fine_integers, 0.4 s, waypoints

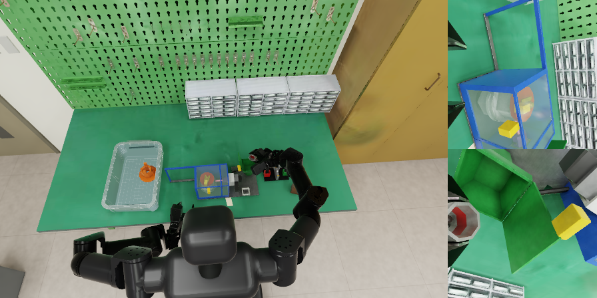R 626 -256 142, 52 47 -71, 60 39 70, 41. L 358 128 150, 85 -23 -47, -27 -96 0, 59. Camera -109 -39 1425, 53 -3 -85, -8 -100 -1
62625,-25565,14209,12330,23806,10263,4104,35770,12774,15045,25615,-3502,15327,5917

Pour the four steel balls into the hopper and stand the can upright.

62945,-25560,14406,11726,23420,9998,2494,35770,12774,15045,25599,-3522,15305,6042
